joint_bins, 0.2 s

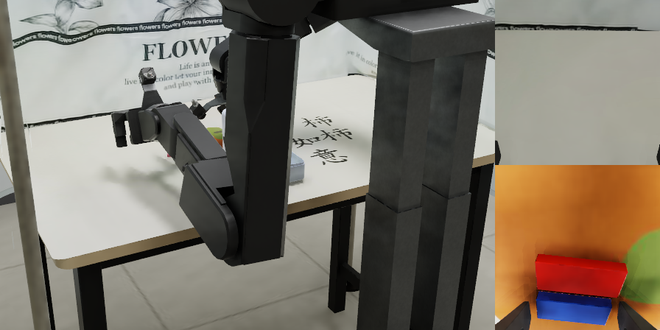R joints -75 1 115 -61 -80 22 72, 442 9 16, -7 -21 -97, 100 -7 -6, 55. L joints -4 -6 2 106 5 1 -33, 443 245 77, 93 3 -35, 3 -100 -2, 99. Camera -872 683 601, 81 -42 -41, -46 -89 0

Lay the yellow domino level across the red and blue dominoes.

123 131 125 120 125 126 133 139 128 128 128 128 128 128 128 252
